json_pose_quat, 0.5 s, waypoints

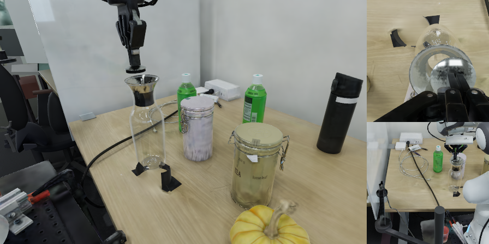R 390 62 293, -2 -2 -100, 19 98 -3, 5. Camera 126 -399 389, 59 67 -45, 74 -68 -4
{"arm": {"position": [0.390, 0.062, 0.293], "rotation": [0.010, -0.097, -0.995, 0.012], "gripper": 0.005}}

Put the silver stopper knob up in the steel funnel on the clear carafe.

{"arm": {"position": [0.393, 0.052, 0.298], "rotation": [0.002, -0.083, -0.997, 0.000], "gripper": 0.000}}
